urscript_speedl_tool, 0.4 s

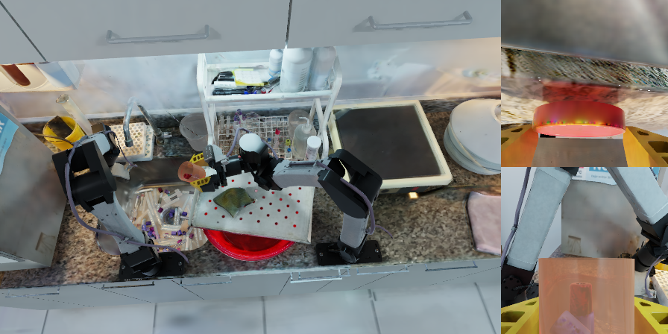R -173 731 382, -97 0 -23, -23 -9 97, 50. L -565 934 461, -58 79 -20, 30 -3 -95, 57. Camera 967, -2 88 48, 100 2 0

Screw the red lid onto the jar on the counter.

speedl(in_tool([0.000, 0.000, 0.000, 0.00, 0.00, 0.00]), a=5) # right
rq_move(175) # right
speedl(in_tool([0.013, -0.002, 0.014, 0.01, 0.00, 0.00]), a=5) # left
rq_move(148) # left
